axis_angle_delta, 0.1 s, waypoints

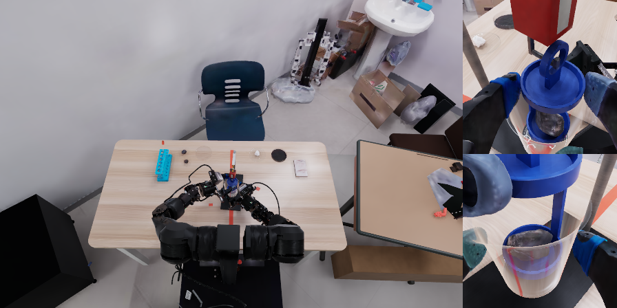R 355 -2 75, 73 65 -21, 66 -75 -1, 68. L 355 -3 137, 39 -90 -22, -92 -40 0, 50. Camera -184 9 1245, 53 -1 -85, 0 -100 1

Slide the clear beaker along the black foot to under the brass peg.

right position: 0.9 -0.4 -0.8; rotation: -0.69 -0.21 -0.70 0.5; gripper: 5.2
left position: 1.0 -0.1 -1.1; rotation: -0.96 -0.03 -0.27 0.7; gripper: 3.4
